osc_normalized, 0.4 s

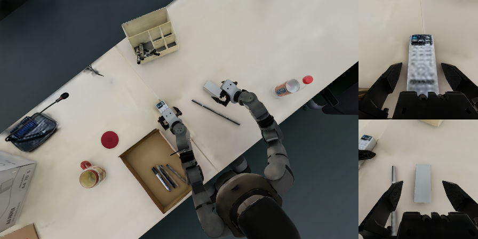R 375 -230 68, 70 22 -68, 29 -96 -1, 81. L 448 25 10, 72 -1 -69, -2 -100 -1, 82. Camera 345 27 901, 4 -3 -100, -62 -79 0

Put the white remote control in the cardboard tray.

[0.023, 0.000, -0.024, -0.014, 0.020, -0.003, -1.00, 0.003, -0.004, 0.004, 0.000, -0.005, -0.005, -0.99]
